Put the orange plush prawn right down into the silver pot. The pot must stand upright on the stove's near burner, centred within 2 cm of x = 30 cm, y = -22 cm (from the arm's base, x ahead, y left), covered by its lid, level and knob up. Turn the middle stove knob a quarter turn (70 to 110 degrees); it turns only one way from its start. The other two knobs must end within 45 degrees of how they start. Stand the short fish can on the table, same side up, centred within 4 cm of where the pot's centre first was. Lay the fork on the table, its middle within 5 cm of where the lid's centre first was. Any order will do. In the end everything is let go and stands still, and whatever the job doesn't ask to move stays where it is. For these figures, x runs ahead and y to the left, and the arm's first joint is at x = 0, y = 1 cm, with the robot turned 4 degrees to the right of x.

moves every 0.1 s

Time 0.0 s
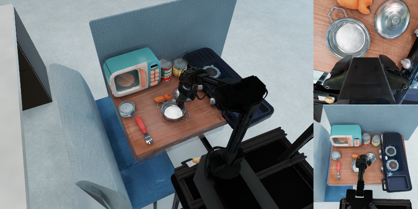C552 R530673384503600507426507433051

R491501495501495499500
R484503491502490498500
R476505485503487497490
R474506483503486496490
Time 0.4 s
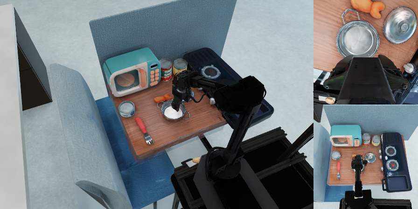C552 R523673381506599510435511425045

R483506488501490497494
R486508490501491498488
R488511490500492497488
R488511489499492497493
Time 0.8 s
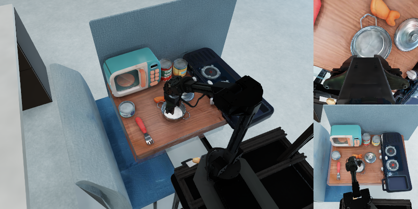C552 R517674377507599513444515418030

R490509491500492497500
R493509492500494497500
R494508493500495498500
R495508494500496498500
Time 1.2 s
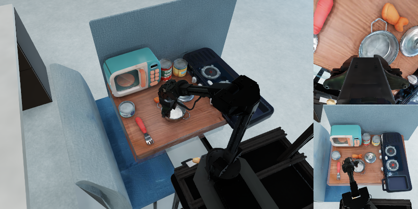C552 R513675375508599515450517415030

R498506497
R498507497499498499500
R497508497
R496509496500498499500
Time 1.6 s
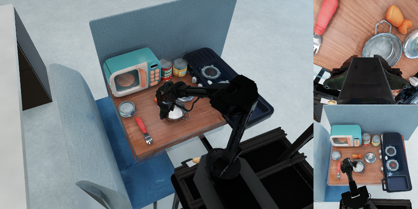C552 R512677373508599515452517414030

R498508497
R500506498
R502505499
R503505500
R503505500
R503505500
R503505500
R503505500
R503505500
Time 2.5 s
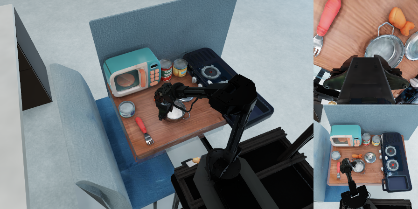C552 R511677373508598515453517413030

R503505500
R502503499
R501502500
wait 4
R504507502
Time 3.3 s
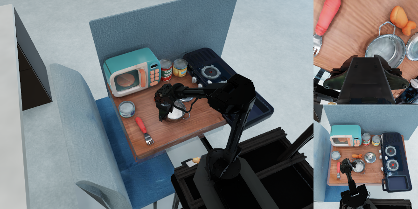C552 R511678373509598515454518413030

R508514503501501500500
R508517502
R506517502
R504515502
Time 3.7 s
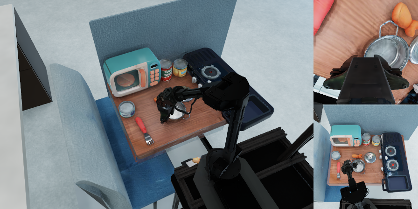C552 R512684374508598517454519413030

R504514501
R503511501
R503510501
R502505501499501500470
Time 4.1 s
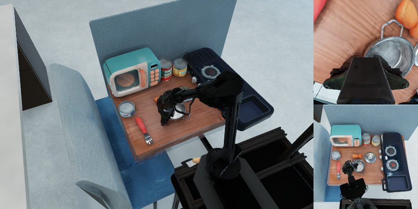C552 R513688375509598516454518413023

R502502500499502500470
R501500500500501500484
R501500500500501500491
R501500500499501500491
R501500500500501500491
R499492502501501501491
R497483503501501502491
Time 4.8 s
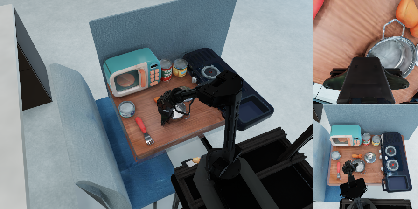C552 R513688375509598515453518414009

R498480503
R499478502
R499480503
R499483503
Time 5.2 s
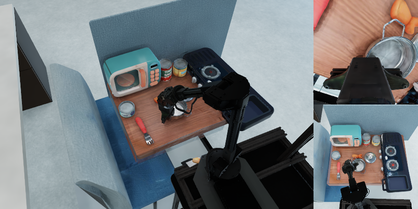C552 R514683374509598515453518414009

R499489503
R499493502
R499494502
R499495502
R499495502
R499495502
R499495502
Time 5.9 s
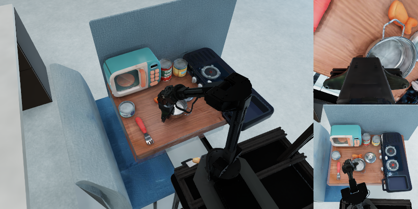C552 R514682375509598516453518414009

R499495502
R500496501
R500497501
hold
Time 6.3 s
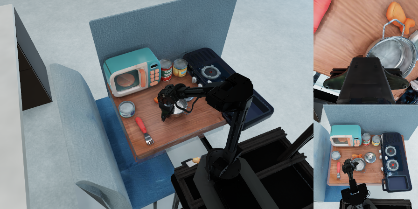C552 R513681375508598516452518414009

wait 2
R510498503500498500491
R520497506500496500491
R531495510501496500491
R536495512500496500491
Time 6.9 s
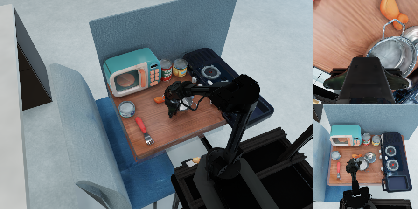C552 R521679378508598516461518410009

R529496511500499501491
R530496512501499501491
R534495512501496501491
R536494513501497500491
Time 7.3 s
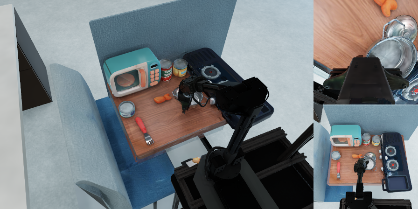C552 R532676383506598516468518407009

R537493514501497500491
R537492514501496500491
R533493513501498500491
R534495513501498501491
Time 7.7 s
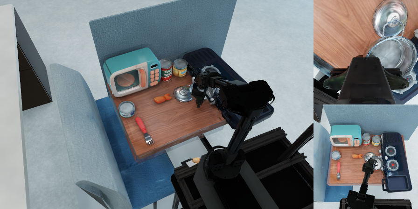C552 R545674388504598518477519404009

R537498512498497500491
R530500508498500500491
R529499509499499500491
R532498510499495500491
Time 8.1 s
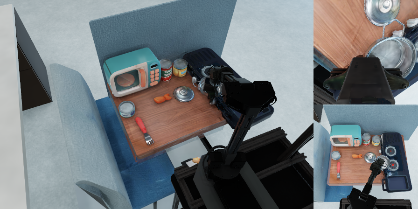C552 R556671392503598519485519403009

R535498512499496500491
R535499510499498500491
R531502508498498501491
R529503508499498501491
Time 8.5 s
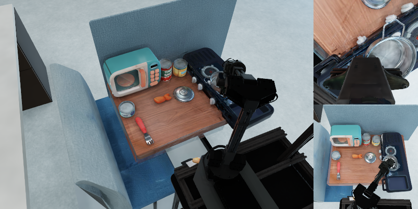C552 R567669397502598519492519402009

R525507507499498500491
R522511506499499500491
R513516502
R507519499498501501491
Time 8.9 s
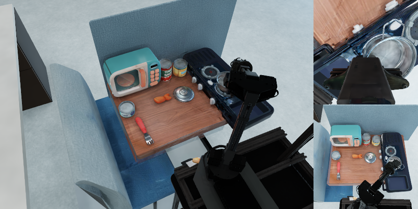C552 R574672398501598518494518402009

R502517499
R500516498
R500510499499500500518
R499508498499500500518
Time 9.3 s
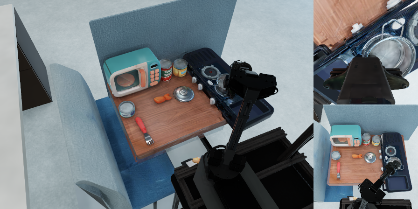C552 R575675399501598518494518402018

R499506498499500500514
R499505498
R500492498500499500500
R501479498501500499500
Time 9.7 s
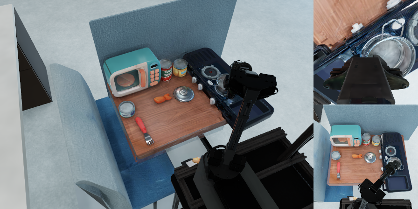C552 R574674398501598518494518402026

R494470496500498499500
R486462497501496499500
R474474499500494499500
R464488501499493499500
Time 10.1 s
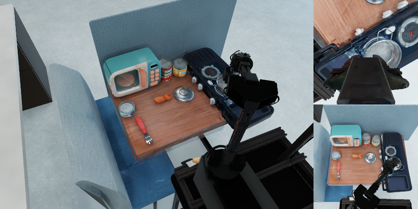C552 R569663397501598518499518402026

R458496500497492499500
R472499500498494499500
R473506501498494500508
R468512502496494500508
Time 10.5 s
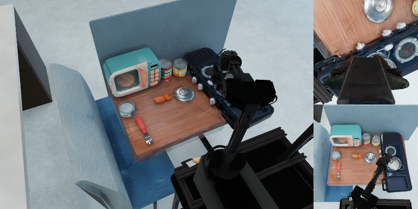C552 R558662397500599516506516401031

R462516503495492499505
R470514502496494499500
R469515501496494499500
R465514502496493499500
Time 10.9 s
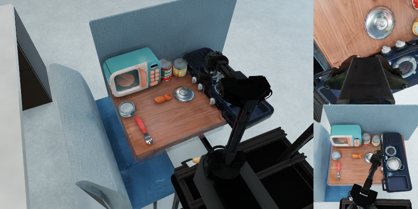C552 R546665398499599512513512402034

R460515502495492499500
R470513501496494499500
R471513499496494499508
R467514500496494498508
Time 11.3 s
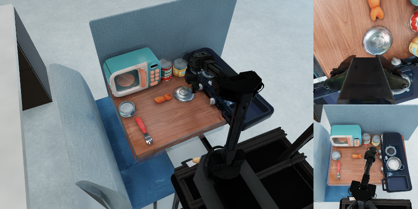C552 R534668400498600510521510403039

R463516500496492498500
R460516499496492498500
R460517499495493498500
R469515499496494499500
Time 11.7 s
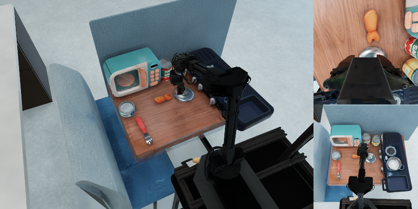C552 R520672401498600506530507405041

R473515498496494499505
R475513498496495499505
R476513498496496498500
R480512498497497498500
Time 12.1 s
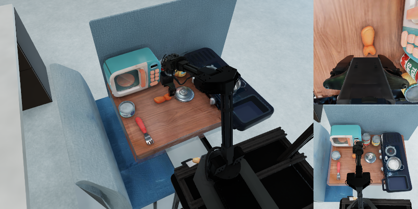C552 R512674401499600504536504407046

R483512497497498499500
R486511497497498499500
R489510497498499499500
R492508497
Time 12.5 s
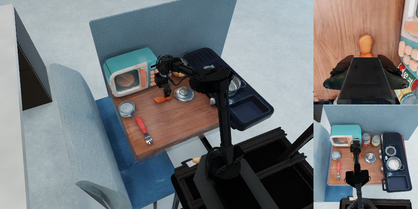C552 R508676401499600503539503408046

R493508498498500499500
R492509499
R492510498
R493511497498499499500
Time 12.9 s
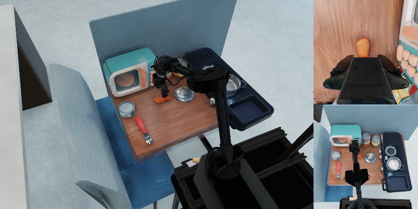C552 R505677402499600502540503408046

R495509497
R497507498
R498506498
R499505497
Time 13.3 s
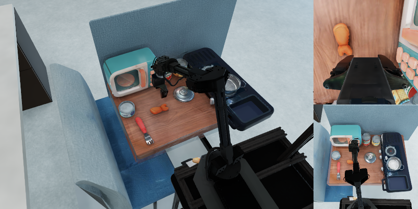C552 R505677402499600502540502408046

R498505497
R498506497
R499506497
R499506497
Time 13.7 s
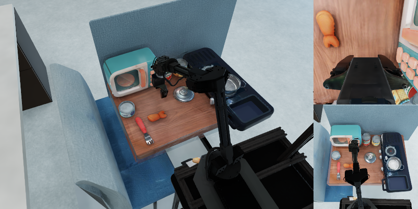C552 R505677402499600502540502408046

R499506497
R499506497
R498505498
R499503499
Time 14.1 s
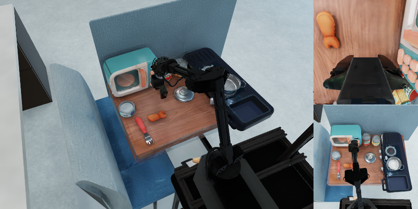C552 R504679401500600501541501409046

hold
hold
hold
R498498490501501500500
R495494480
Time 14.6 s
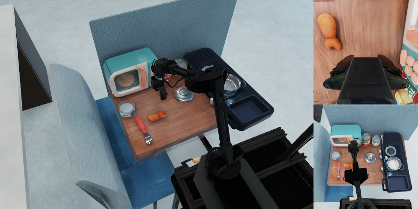C552 R504680399501600499539499408046

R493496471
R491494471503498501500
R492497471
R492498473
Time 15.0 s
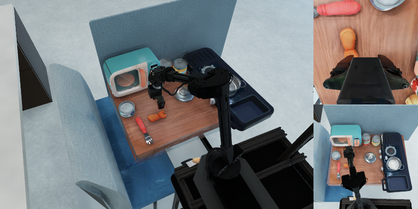C552 R501680387500600499539499408046

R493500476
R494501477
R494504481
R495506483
